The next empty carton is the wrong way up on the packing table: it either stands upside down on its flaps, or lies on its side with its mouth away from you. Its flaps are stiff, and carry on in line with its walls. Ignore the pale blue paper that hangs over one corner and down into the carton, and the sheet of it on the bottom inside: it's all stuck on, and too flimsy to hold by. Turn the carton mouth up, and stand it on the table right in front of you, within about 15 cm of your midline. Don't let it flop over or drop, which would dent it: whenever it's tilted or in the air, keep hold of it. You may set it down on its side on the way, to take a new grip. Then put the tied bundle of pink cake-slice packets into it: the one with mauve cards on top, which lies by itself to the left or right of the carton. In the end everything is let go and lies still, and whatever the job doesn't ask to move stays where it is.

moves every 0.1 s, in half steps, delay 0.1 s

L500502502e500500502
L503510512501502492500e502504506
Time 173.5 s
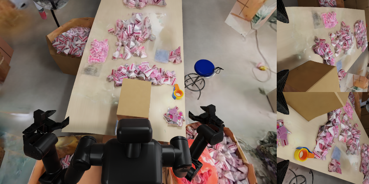C562 R605789370468559574592501538095e572779266 L387754346532558575592501460095e398766251

L506520524501504484500e501506514
L510532539500504476500e503510520
L517542549500504470500e502512528
L526550560498506464500e504516532
L534556568499508460500e506516538
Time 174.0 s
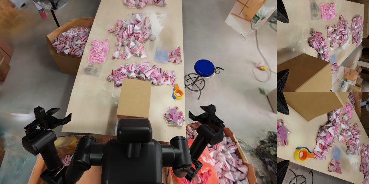C562 R605789370468559574592501538095e572779266 L390762357547549574588481457095e399769256

L545562577497508454500e505518544
L557566582495506450500e507518549
L569570585491506447500e509516553
L581572585487506447500e508516557
L591574586483504447500e510514559
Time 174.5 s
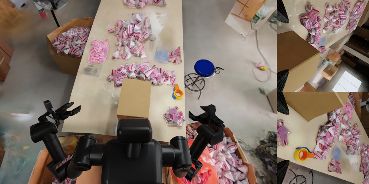C562 R605789370468559574592501538095e572779266 L406779377567528568569443455095e400772267

L597574582481504447500e510512561
L601576575475502448500e512510561
L602580569469500452500e512506561
L602580561467500456500e514504561
L599586550463500459500e514502561
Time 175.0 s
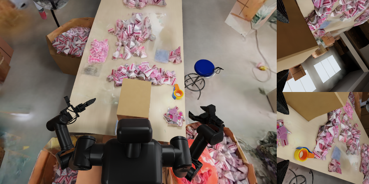C562 R605789370468559574592501538095e572779266 L430798395576510564536411472095e403775282

L596588540458500465500e514500559
L586590530456498471500e514498555
L577590521456498475500e513496551
L565590510457498481500e513494547
L554588503459498487500e511494543
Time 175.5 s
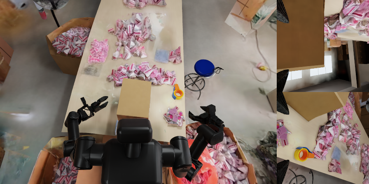C562 R605789370468559574592501538095e572779266 L451820402578515561511401510095e406774294

L542580499461496489500e512494537
L533574492464498494500e510494533
L525564490470498496500e508494527
L516550493476498498500e507494522
L510540493482498499500e505496516
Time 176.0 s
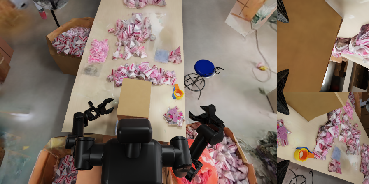C562 R605789370468559574592501538095e572779266 L459837400578528557505408538095e408773302

L504522496490498499500e503498510
L500510498e502498504
hold
hold
hold
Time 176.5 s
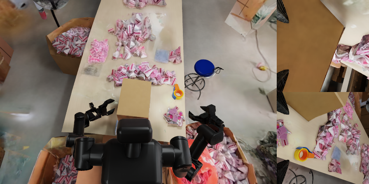C562 R605789370468559574592501538095e572779266 L459839400577530556504409542095e409772303

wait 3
R498502502e500500500
R489506509502498506500e502500504
R479514521501496512500e501500508
R470520530501496516500e503500512
R457524539501494522500e505500516
R447530545500492526500e505500520
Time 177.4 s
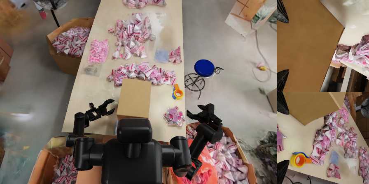C562 R598793375459554574590512541095e573779268 L459839400577530556504409542095e409772303

R441534548500492530500e507500522
R431536552500494534500e506500524
R425538551496494538500e506500526
R417540549493492542500e508498531
R415542549491494542500e508498533
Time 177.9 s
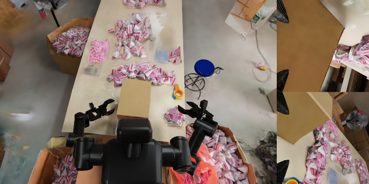C562 R580802388440538570579540546095e574779274 L459839400577530556504409542095e409772303

R411544544487496543500e508498533
R409544538483496545500e508496535
R412546530479498543500e508496535
R414546525475500540500e508494533
R419546519473500540500e510494535
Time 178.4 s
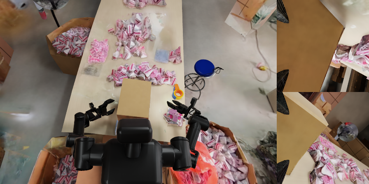C562 R557812397427522565556574538095e576778282 L459839400577530556504409542095e409772303

R425548513469500540500e510492537
R431548508468502536500e510492537
R438546504466502532500e508492533
R446548497464502530500e508490533
R456546495464504528500e508490533
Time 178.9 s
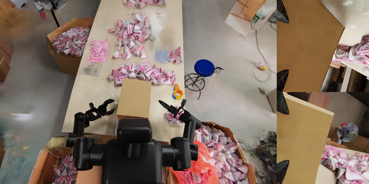C562 R540824399422515561528595512095e578776290 L459839400577530556504409542095e409772303

R464546492464504526500e508490531
R473544490467504522500e508490529
R481542489469504518500e506490524
R487538489471504516500e507492522
R491534489473504512500e505492520
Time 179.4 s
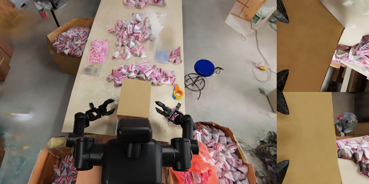C562 R533834396422517560508598483095e580774296 L459839400577530556504409542095e409772303

R497530490475504510500e505492516
R501526490479504509500e505494512
R503522492484504507500e503496510
R502514496490502503500e502496506
R500508498494502502500e502498504
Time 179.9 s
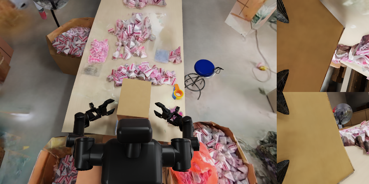C562 R533840394423521560500594467095e580773299 L459839400577530556504409542095e409772303

Re502500500
R500504496
hold
hold
hold
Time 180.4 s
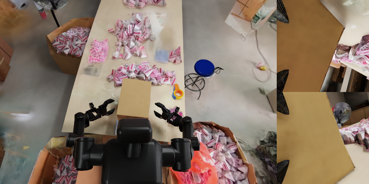C562 R533840394423521560499594466095e580773299 L459839400577530556504409542095e409773303

hold
R496500500 L506502498500500500460
R490500501 L512502499500500500460
R486500503 L516500497500500500460
R484500503 L514500497500500500460
R484498503 L514500497500500500460
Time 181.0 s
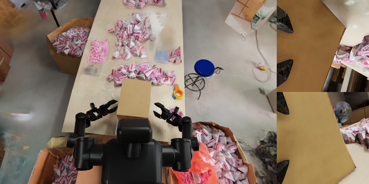C562 R531840394423522560500594466095e580773298 L462840399577530556505410542051e410773302

R484498501 L514500499500500500460
R484500501 L514498499500500500461
R484500501 L514498497500500500475
R478500503 L520498497500500500489
R472498504 L526500496
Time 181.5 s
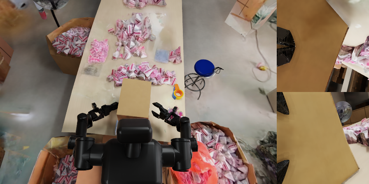C562 R527840395423522560500594466095e578774298 L466840399577531556505410543000e412775300

R480498503 L518498497
R486496499500498502500e502498504 L515500491500502498500
R482496495500496502500e504496506 L519498487500504496500
R479498491500494502500 L527496484500506496500
R473496488500494502500 L535494480500508496500
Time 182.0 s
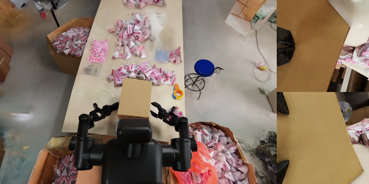C562 R524840395423521560499594466095e578775296 L467840399577530556504410543000e413776298

R473466490508492503500 L535464482508510495500
R473436490516492503500 L535434482514510493500
R473418486526490504500 L535416480527512490500
R475422480534486502500 L536422472535514488500
R477434476536484500500 L536436468537514488500
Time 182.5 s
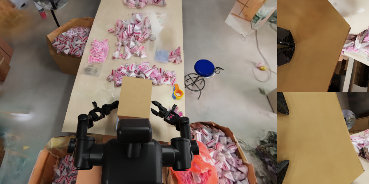C562 R525827395421512561501599483095e580775292 L468827399579518559502404526000e411776294

R479442477536484500500 L538446466537516490500
R482452475534482500500 L538454464535516492500
R482456475534480498500 L538458464535518492500
R483460477534480498500 L539464462532520494500
R484462475534478498500 L536464466532520496500
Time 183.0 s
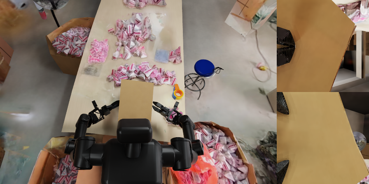C562 R527816392415496552505599516095e586773291 L470817395584496554499400494000e408775294

R486468475532476496500 L536468466532522498500
R489470477530476494500 L538472466532524498500
R485480485518484497500 L534484474518518499500
R480492493504492500500 L529494482504510498500
R476498492 L525498484498506498500
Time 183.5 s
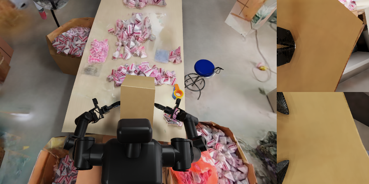C562 R528811389409491540506593536095e589770295 L472812392589486544498404473000e407774297

R476498492 L525498484498506498500
R477496490 L525496484500508498500
R477496490 L525494484500508496500
R477496490 L525494486500508496500
R477498490 L525496486498506496500
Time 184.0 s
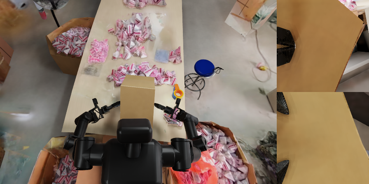C562 R528811389409491540506593536095e589770295 L472812391589486543498404473000e406774297

R477498490 L527496486498506498500
R479496491 L527496484498506498500
R478496493 L525494484500506496500
R476496492 L525494484500508496500
R481488485512488501500 L529488478512514499500
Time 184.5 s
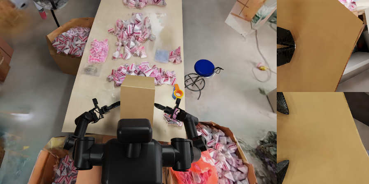C562 R528811389409491540506593536095e590769296 L472812391589486543498404473000e406773298

R485482477524478496500 L534480472526522502500
R487480479529474492500 L534480470530526506500
R487480481529474490500 L534480470530528506500
R485482481527474490500 L534482472528528508500
R487484483527474488500 L534484474527528510500
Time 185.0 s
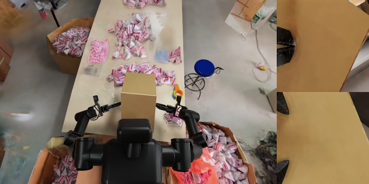C562 R530808384402493521506582557095e592766300 L474808387596484524498413451000e406771303

R485484483527476488500 L532482476527528512500
R485484485525476488500 L532484476527528514500
R485488483525476486500 L529482478527526514500
R485484487527478486500 L531478480527526514500
R485486487527478486500 L529480482527526516500
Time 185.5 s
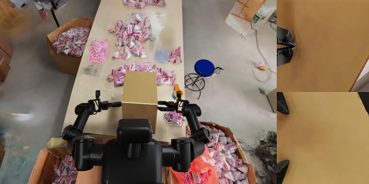C562 R532807381400506503506566575095e595762304 L476807383600497502499426433000e404767309

R485488485525478486500 L529478484529524516500
R483488487525480484500 L527478484529524516500
R483488489525482484500 L527480482527524516500
R483490489527482484500 L527480484527522516500
R483492489527484484500 L527480484529522518500
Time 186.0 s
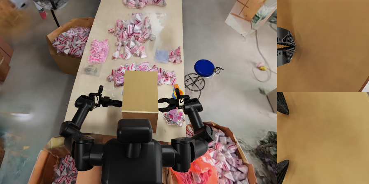C562 R533807379403525492505548588095e599758304 L477806382598518487499443418000e400762312

R480490493527486484500 L525480486529520518500
R478492493527486484500 L527480488529518516500
R478496493527488484500 L527482488529518516500
R478496493527488486500 L527482486531518516500
R477498490529490486500 L529482484531516516500
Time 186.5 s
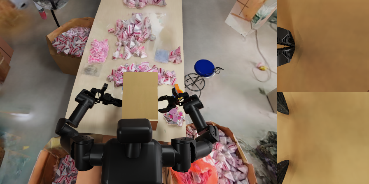C562 R534809379411545493505525597095e604755302 L477807382589542483499465406000e395758313

R477498490529492486500 L529484484531514514500
R477498490529492486500 L529486480531514514500
R474498492531492486500 L531490480533512514500
R475500490533494488500 L531492478533510512500
R473502488533494490500 L532494474531510510500
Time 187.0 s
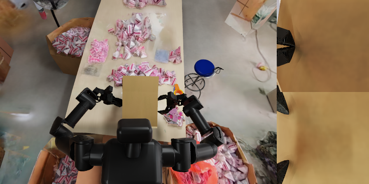C562 R535812380421561506505498600095e609751296 L477808383578562495499493400000e389754309

R473502488533494492500 L534498472534510508500
R471502488535496492500 L534500472536508506500
R471506486534498494500 L536502470534506504500
R469506486534496496500 L536504468534506502500
R469508486536496496500 L538508468534508500500
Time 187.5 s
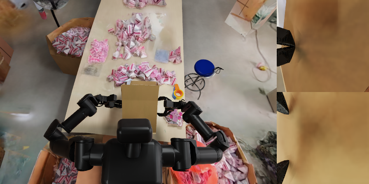C562 R535817382430566527505467594095e613749288 L477813383569570517499525403000e383753302

R467508486536498498500 L538510468534506498500
R465512482534498500500 L538512466534506498500
R465514482534496502500 L538514464532506496500
R465506482522494505500 L538506464520508493500
R465508480518494505500 L540506465516508493500
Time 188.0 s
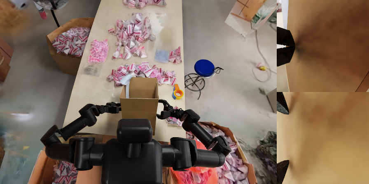C562 R536822382435560547503441581095e614749282 L477819382565566538499551414000e380753294

R465508490526496506500 L540504475526506494500
R463512484522496505500 L540508471522506493500
R461514479520496505500 L538512466519508491500
R461510483524494508500 L538512472521508491500
R461516481522494507500 L540518471521508491500
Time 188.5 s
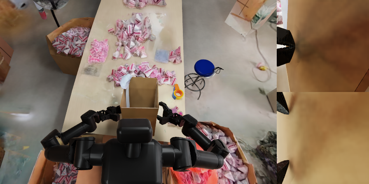C562 R536827383437549560503424565095e612752279 L477824382564556552499569428000e381754290

R465508484512494507500 L542506471513508491500
R461506483511492509500 L540506473511508491500
R463506488520492507500 L541506479517508491500
R463516486520494507500 L540516475517508491500
R463516486518494507500 L540514473517508491500
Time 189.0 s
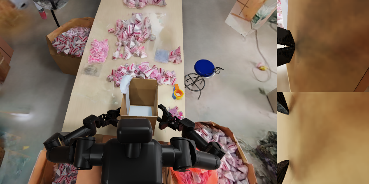C562 R536832383437540567503415553095e608757278 L477830382565547560499579439000e383758288

R461516487514492507500 L540514475515508491500
R463516488514492507500 L542514475513508491500
R461514487514492507500 L542514477513508491500
R461518487514492507500 L540516477513508491500
R461512487510492507500 L540510477508508493500
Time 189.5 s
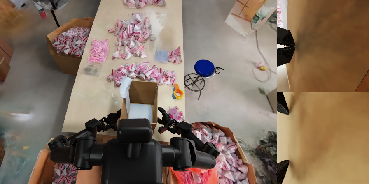C562 R536839383436530571502409541095e603762280 L477837382566538565499587450000e387762287

R461512487507492508500 L542510477507508492500
R461512489507492508500 L541510479509510491500
R461514489506492506500 L541512479507510492500
R458510491506492506500 L539510480502508494500
R460508491504492506500 L541506481503508492500
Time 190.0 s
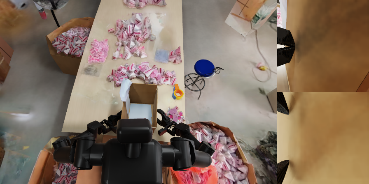C562 R536845383436526572502407535095e599766282 L477843382566534567499589455000e391765288

R464506492502494506500 L539504480501508492500
R468504492500494506500 L535502482500506494500
R472504492500496504500 L529502482500506496500
R476508492 L521508483
R486508493500496502500 L511510487498504500500
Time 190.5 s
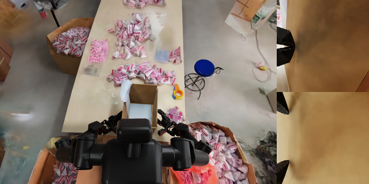C562 R536847384436525573503406534095e597767285 L477846382567532567500590457000e393767289

R494506496498498500500 L501510492498500502500
R502506496 L492508495
R510494497 L482498497
R522484499 L474486498
R556460502500500498460 L444460502
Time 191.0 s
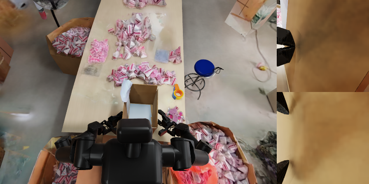C562 R538846383435525572503406535095e599765284 L475845381567533566500590456000e390764288

R580442497500500498460 L422442501
R598434498500500498461 L402434504
R598436496500500498476 L406432502
R602436497500500496492 L404432502
R600434496 L406434502
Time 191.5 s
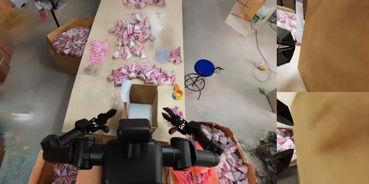C562 R559831383435525572503407535053e610754282 L453829382567533566500590456000e378751286

R562462500 L442462500
R524488502 L480488501
L502500496
hold
hold
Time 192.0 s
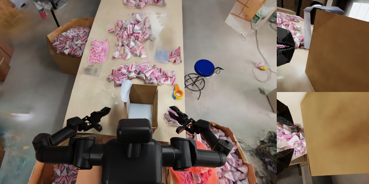C562 R567826383435526572502406535052e615748282 L446825382567533566499590456000e373744286

hold
R498508502e498502502
R492524505494500494500e497504510
R485546515489498483500e495506520
R478560523483494477500e492506534
R478572529480492473500e489506545
R486578535478494467500e486504555
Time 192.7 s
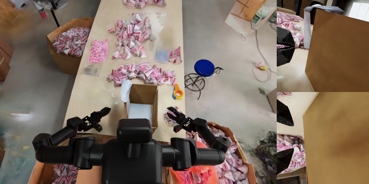C562 R564840385439545565486413547052e614749287 L446825382567533566499590456000e373744286

R496580536477494458500e486498559
R508574533475492456500e486494563
R524562532473494454500e486488565
R550550533475498450500e486482565
R562530532477500452500e488476561
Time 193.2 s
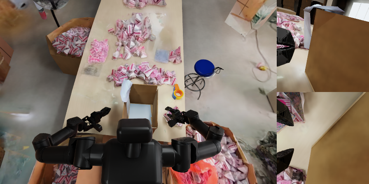C562 R571861389464581546453441566052e610747301 L446825382567533566499590456000e373744286

R568514528479500455500e488474557
R572500529483502459500e489474549
R571492525486504465500e491476542
R557486520492504473500e494480532
R535488516495502484500e497486520
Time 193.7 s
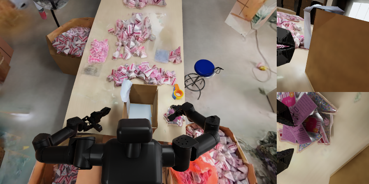C562 R588864392495595531440472575052e608742311 L446825382567533566499590456000e373743286

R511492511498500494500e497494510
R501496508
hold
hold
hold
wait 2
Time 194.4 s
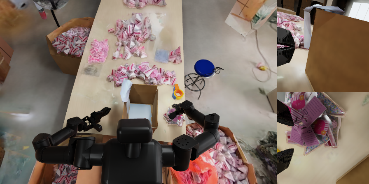C562 R590863394497595531439474575052e607741314 L446825382567533566499590456000e373743286

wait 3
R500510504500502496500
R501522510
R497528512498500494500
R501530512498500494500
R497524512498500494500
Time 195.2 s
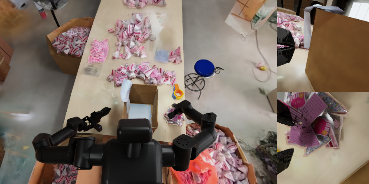C562 R590867396501595530439477576052e603744316 L446825382567533566499590456000e373743286

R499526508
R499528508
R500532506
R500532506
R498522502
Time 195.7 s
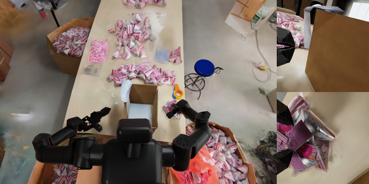C562 R590873399503595530439478576052e596748320 L446825382567533566499590456000e373743286

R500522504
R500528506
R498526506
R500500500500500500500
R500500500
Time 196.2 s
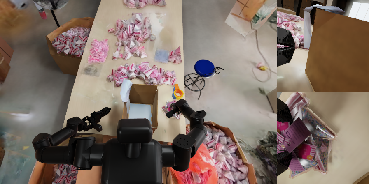C562 R590876400503596529439479576058e592751322 L446825382567533566499590456000e373743286

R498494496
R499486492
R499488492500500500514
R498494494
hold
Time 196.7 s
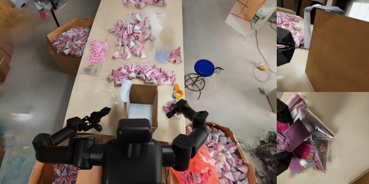C562 R590874399503596529439479576065e595749321 L446825382567533566499590456000e373743286

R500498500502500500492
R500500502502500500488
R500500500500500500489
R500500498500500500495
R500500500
